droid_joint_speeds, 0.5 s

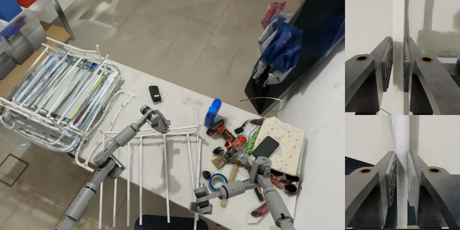R joints -31 90 22 -114 50 107 113, 233 -116 54, 15 -1 -99, -5 -100 0, 10. L joints 8 97 -57 -33 -56 79 41, 643 72 109, 16 -31 -94, -98 -13 -12, 10. Camera 74 31 1307, 49 1 -87, 6 -100 2

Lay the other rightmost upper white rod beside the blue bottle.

[0.05, -0.10, 0.03, 0.11, 0.05, -0.12, -0.15, 1.00, 0.00, 0.00, 0.00, 0.00, 0.00, 0.00, 0.01, 0.45]
